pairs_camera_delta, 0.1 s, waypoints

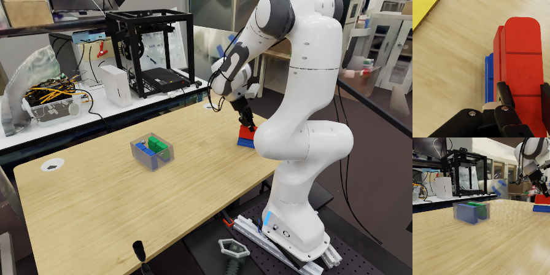R 219 -46 1131, 49 82 30, -36 50 -79, 25. Camera 693, 0 -84 -55

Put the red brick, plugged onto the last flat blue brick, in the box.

position x=-2 y=+0 z=+11 rotation rx=-2.3 ry=-0.9 rz=+1.0 grip=-25
